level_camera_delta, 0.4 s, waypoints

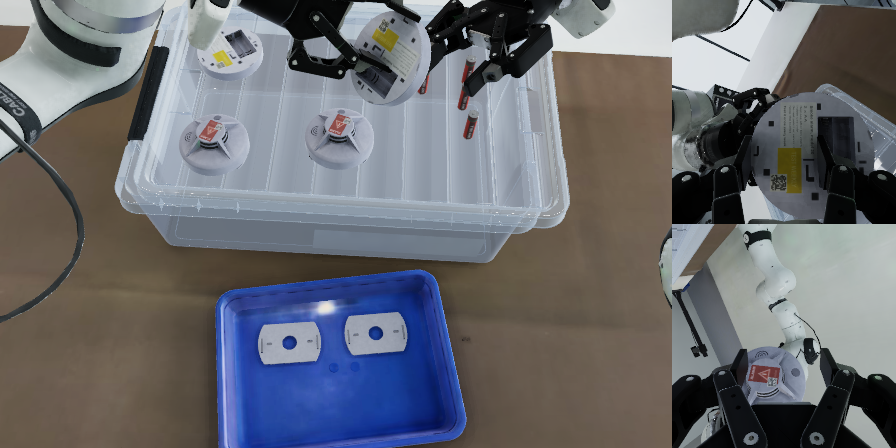R 115 530 490, -68 18 -71, 63 -34 -70, 70. L 58 472 489, 87 47 -10, -46 75 -47, 54. Camera 910, -1 87 50, 100 1 0

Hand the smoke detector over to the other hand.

R492495496490494494499 L503492477507507493460
